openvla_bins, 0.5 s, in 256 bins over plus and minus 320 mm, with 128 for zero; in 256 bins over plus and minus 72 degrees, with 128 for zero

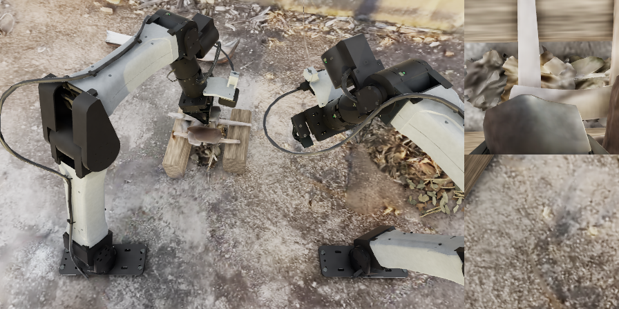R 184 -63 610, -16 12 98, 90 -38 19, 97. L -65 -108 709, 22 52 83, -14 86 -50, 44. Camera 711, -1 -46 -89

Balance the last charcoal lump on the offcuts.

128 128 128 128 128 128 255 128 130 131 128 128 128 101
